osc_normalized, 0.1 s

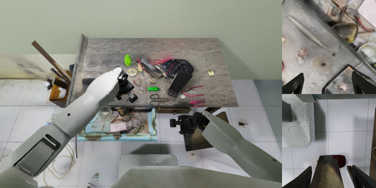R 330 -173 21, 1 26 -97, 100 -1 1, 59. L 508 164 112, 0 0 -100, -68 73 0, 70. Base. Head 0 66. Camera 162 60 879, 41 0 -91, 0 -100 0

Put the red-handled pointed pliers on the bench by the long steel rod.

done
